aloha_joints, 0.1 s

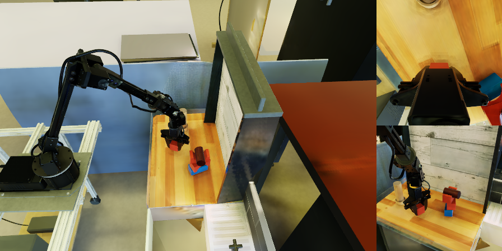R joints 24 31 14 2 43 -46, 316 141 35, 1 0 -100, 93 -36 0, 29. Camera 343 -379 666, 2 70 -72, 100 -3 1
[0.422, 0.540, 0.248, 0.035, 0.744, -0.804, 0.51]

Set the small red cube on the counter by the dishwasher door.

[0.413, 0.556, 0.256, 0.057, 0.721, -0.804, 0.00]
